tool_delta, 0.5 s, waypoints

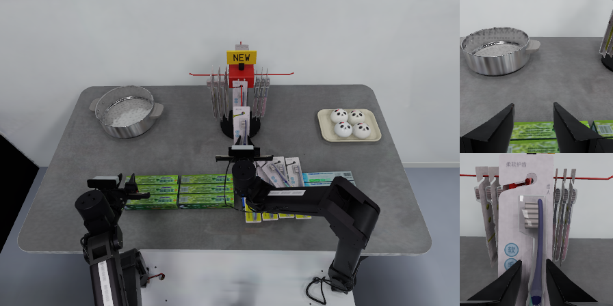R 31 708 531, 2 5 100, 100 -1 -2, 21. L -317 710 397, 2 35 94, 100 0 -2, 33. Camera 918, -2 83 56, 100 2 0

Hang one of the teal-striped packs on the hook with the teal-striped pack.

R495496584502499500479 L500500500500500500501
